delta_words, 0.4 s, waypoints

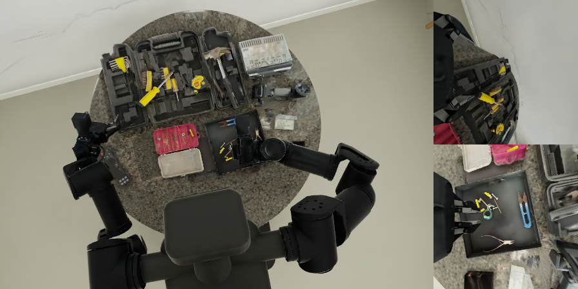R 98 1212 52, -1 100 0, 100 1 8, 20. L -407 1126 196, 9 59 80, 99 -2 -10, 107. Camera 1270, 0 100 7, 100 0 0

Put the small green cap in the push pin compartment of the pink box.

R left 1 down 20 away 9 tipaway 0 close 1
